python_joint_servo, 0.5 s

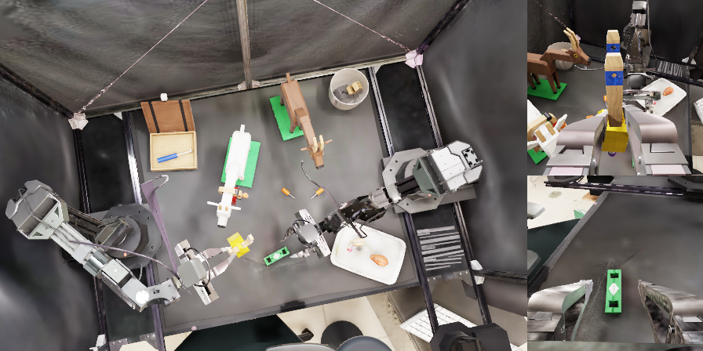R joints 14 9 44 -16 -22 17, -131 -17 101, -30 80 -52, 95 31 -7, 50. L joints -50 -26 28 61 68 -86, -107 141 358, 28 -85 -45, -94 -33 4, 13. Camera -89 61 1346, 15 -4 -99, -19 -98 1
right.servo_j([0.244, 0.157, 0.771, -0.288, -0.380, 0.300])
right.gripper.move(0.050)
left.servo_j([-0.871, -0.451, 0.492, 1.071, 1.180, -1.493])
left.gripper.move(0.013)

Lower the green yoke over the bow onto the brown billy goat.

right.servo_j([0.312, 0.246, 0.807, 0.019, -0.352, 0.004])
right.gripper.move(0.049)
left.servo_j([-0.461, -0.384, 0.397, 0.773, 0.894, -1.064])
left.gripper.move(0.000)
